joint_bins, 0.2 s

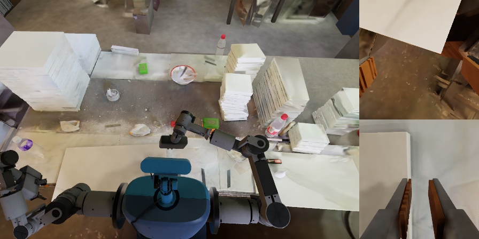R joints 24 103 -56 98 81 65, 338 19 73, 14 19 -97, 10 -98 -18, 14. L joints -47 -35 -107 -92 138 75, 70 639 67, -18 -25 -95, -87 -41 27, 68. Camera -103 -46 1084, 53 2 -85, 4 -100 1

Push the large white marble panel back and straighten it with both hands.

125 128 128 126 127 128 46 127 122 124 131 126 132 254
